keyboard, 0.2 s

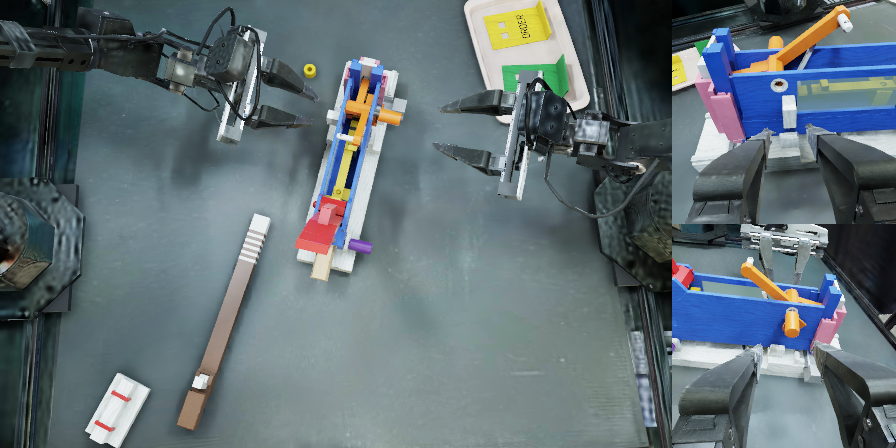R 130 717 303, -94 26 24, 19 -19 96, 36. L -42 766 351, 93 30 -19, -22 7 -97, 24. Camera 874, -1 97 24, 100 1 0

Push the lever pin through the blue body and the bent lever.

R> a8 f5 w5 k1 e1
